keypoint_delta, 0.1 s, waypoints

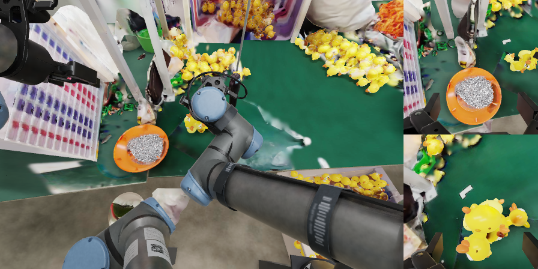R -47 586 440, -13 82 56, 85 39 -37, 87. L -308 329 342, 7 88 47, 99 -2 -12, 88. Camera 760, -5 86 50, 100 6 0

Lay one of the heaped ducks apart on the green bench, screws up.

R501503504514505494487493506
